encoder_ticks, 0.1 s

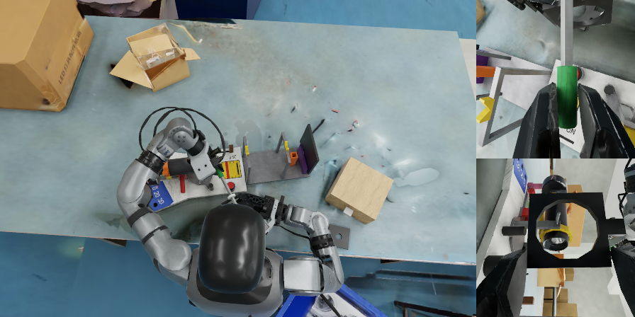R joints -10 -31 10 -9 -55 -61 3, 201 0 114, 22 97 -2, 1 2 100, 65. L joints -88 61 -65 19 -35 -34 -92, 265 72 173, -26 -54 -80, -48 79 -38, 16. Camera -30 9 983, 38 1 -92, 8 -100 2
1929,1697,2164,1946,1422,1356,2086,65,1043,2739,1303,2264,1645,1661,1006,16

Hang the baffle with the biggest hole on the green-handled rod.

1925,1696,2163,1943,1432,1352,2084,79,1043,2739,1303,2264,1645,1661,1006,0
